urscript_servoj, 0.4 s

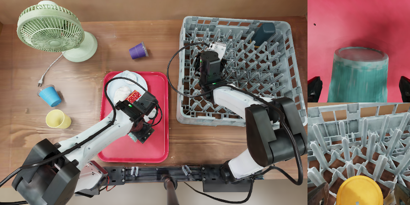R joints 15 104 50 22 30 16, 472 -215 117, 84 -30 -46, -33 -94 1, 68. L joints -42 88 48 -49 -1 4, 185 99 50, 1 0 -100, -69 -73 0, 84. Camera 65 30 783, 30 0 -96, -2 -100 -1
servoj([0.2637, 1.8159, 0.8784, 0.3910, 0.5186, 0.2852]) # right
rq_move(72) # right
servoj([-0.7258, 1.5439, 0.8312, -0.8556, -0.0161, 0.0648]) # left
rq_move(28) # left

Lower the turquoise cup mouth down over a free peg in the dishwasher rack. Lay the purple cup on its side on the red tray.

servoj([0.3363, 1.5321, 0.8615, 0.1470, 0.4490, 0.3387]) # right
rq_move(27) # right
servoj([-0.6648, 1.3636, 0.9735, -1.0292, 0.0027, 0.1615]) # left
rq_move(10) # left
